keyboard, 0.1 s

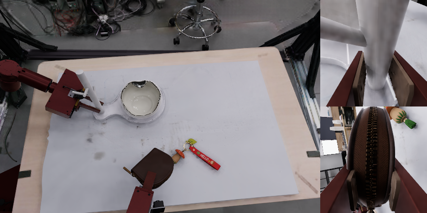R -22 623 81, 24 41 88, -11 91 -39, 18. L -206 687 325, 87 43 -24, -26 -1 -97, 20. Camera 736, 0 90 43, 100 -1 0

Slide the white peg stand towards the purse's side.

R> x14 L> d1 r2 w1 l1 z25
